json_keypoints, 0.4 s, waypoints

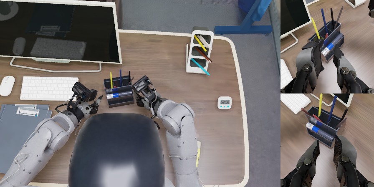R 455 -25 247, 60 62 -50, 70 -72 -5, 25. L 423 135 264, 75 -53 -39, -58 -81 -1, 15. Camera 52 -50 1263, 36 1 -93, 3 -100 0
{"right": {"points": [382.4, -99.0, 307.2, 439.3, -8.5, 248.4, 470.5, -40.6, 246.2]}, "left": {"points": [332.6, 199.3, 310.9, 412.3, 121.1, 263.6, 432.9, 149.7, 264.1]}}

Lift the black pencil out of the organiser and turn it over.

{"right": {"points": [480.5, -60.6, 337.2, 521.0, 15.7, 250.9, 547.7, -20.1, 243.6]}, "left": {"points": [317.8, 210.7, 305.4, 400.2, 134.2, 259.8, 420.1, 163.9, 259.8]}}
